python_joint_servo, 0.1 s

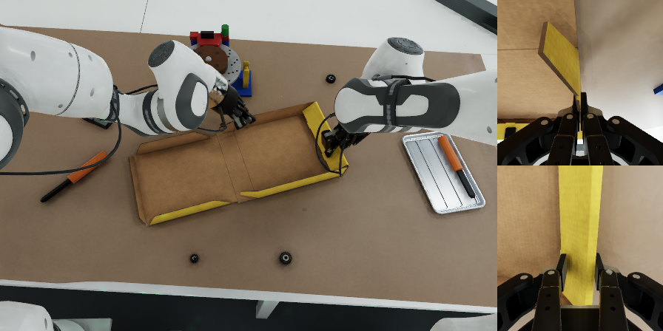R joints -11 10 27 -130 8 138 -11, 493 -228 37, -8 16 -98, 36 -92 -18, 32. L joints 1 33 -39 -114 -19 166 -115, 585 -3 36, 17 -55 -82, 96 29 0, 4. Camera -9 7 837, 49 -1 -87, 4 -100 4
right.servo_j([-0.193, 0.181, 0.469, -2.265, 0.143, 2.406, -0.189])
right.gripper.move(0.032)
left.servo_j([0.023, 0.578, -0.687, -1.992, -0.328, 2.896, -2.010])
left.gripper.move(0.004)

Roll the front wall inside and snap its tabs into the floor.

right.servo_j([-0.132, 0.159, 0.449, -2.304, -0.018, 2.465, 0.009])
right.gripper.move(0.027)
left.gripper.move(0.000)
